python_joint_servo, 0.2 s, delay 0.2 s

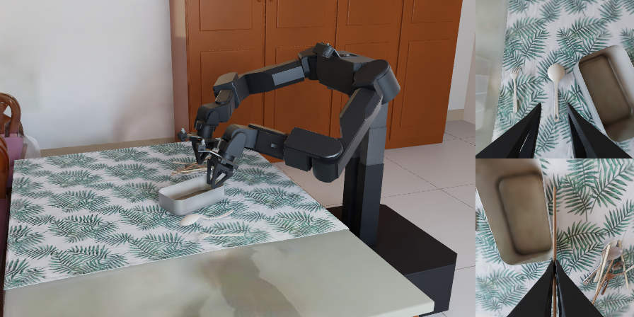R joints -73 16 86 -79 -76 -48 73, 544 -52 117, 22 3 -98, 25 -97 2, 4. L joints 56 -29 -63 87 48 51 -74, 573 183 127, 50 5 -87, 3 -100 -4, 40. Camera 1042 1681 782, -33 -88 -34, -94 35 0
right.servo_j([-1.273, 0.282, 1.493, -1.382, -1.331, -0.841, 1.279])
right.gripper.move(0.004)
left.servo_j([0.986, -0.500, -1.096, 1.522, 0.843, 0.883, -1.290])
left.gripper.move(0.040)

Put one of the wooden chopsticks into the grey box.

right.servo_j([-1.322, 0.128, 1.559, -1.217, -1.427, -0.772, 1.265])
right.gripper.move(0.000)
left.gripper.move(0.041)
